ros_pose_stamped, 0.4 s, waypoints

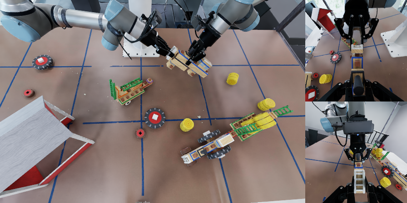R 332 147 243, 18 83 -53, 96 -5 26, 32. L 347 237 204, 22 -48 -85, -96 5 -28, 32. Camera 803 5 700, -42 7 -90, 6 100 5
right_pose: {position: {x: 0.3316, y: 0.1466, z: 0.2430}, orientation: {x: -0.588, y: -0.647, z: -0.420, w: 0.241}}
right_gripper: {position: 0.0318}
left_pose: {position: {x: 0.3471, y: 0.2372, z: 0.2037}, orientation: {x: 0.638, y: -0.719, z: 0.264, w: 0.081}}
left_gripper: {position: 0.0323}

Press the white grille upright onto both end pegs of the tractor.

right_pose: {position: {x: 0.3321, y: 0.1509, z: 0.2403}, orientation: {x: -0.588, y: -0.647, z: -0.420, w: 0.242}}
right_gripper: {position: 0.0220}
left_pose: {position: {x: 0.3469, y: 0.2371, z: 0.2037}, orientation: {x: 0.637, y: -0.720, z: 0.265, w: 0.082}}
left_gripper: {position: 0.0224}
